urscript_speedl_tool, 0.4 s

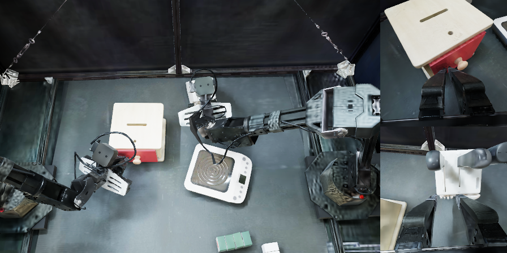R 30 887 521, -15 64 76, 98 1 19, 32. L -188 905 345, 42 57 71, 86 -1 -51, 0. Camera 972, 0 89 45, 100 0 0

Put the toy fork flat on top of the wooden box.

speedl(in_tool([0.000, -0.003, 0.001, 0.01, -0.01, -0.04]), a=5) # right
rq_move(255) # right
speedl(in_tool([0.012, -0.013, 0.019, 0.00, 0.00, 0.00]), a=5) # left
rq_move(255) # left
